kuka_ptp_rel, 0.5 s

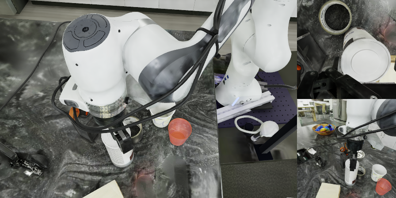R joints 17 5 17 -104 -1 109 6, 493 319 172, -1 0 -100, -46 89 1, 88. Camera 426 573 722, -4 -55 -83, -100 7 0

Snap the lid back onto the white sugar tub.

PTP_REL {A1 0.02, A2 -0.37, A3 -0.04, A4 1.65, A5 0.11, A6 -2.04, A7 -0.11}
